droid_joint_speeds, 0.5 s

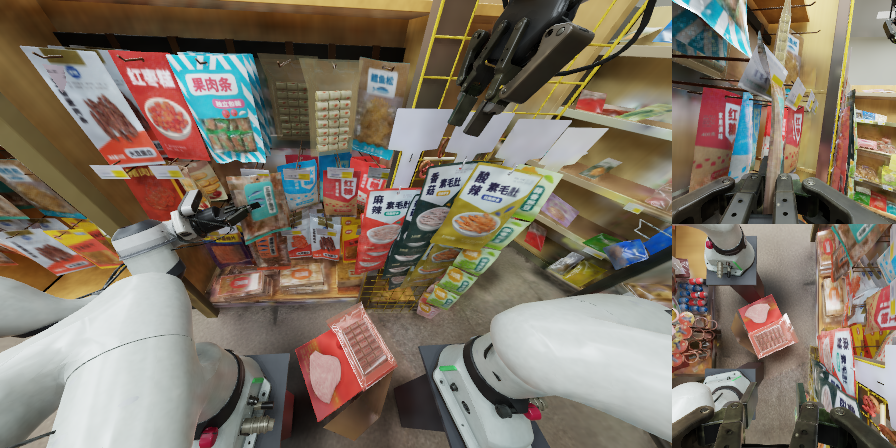R joints 4 -46 11 -114 18 71 -72, 215 -127 1144, -1 18 -98, 100 1 -1, 40. L joints -61 -77 107 -145 -23 126 116, 439 296 826, 31 -93 18, -95 -29 14, 9. Camera -61 72 1217, 72 -6 -70, -5 -100 3

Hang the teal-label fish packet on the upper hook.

[0.00, 0.00, -0.05, 0.04, -0.03, -0.05, -0.03, 0.54, 0.01, -0.03, 0.00, 0.00, 0.03, 0.01, -0.02, 1.00]
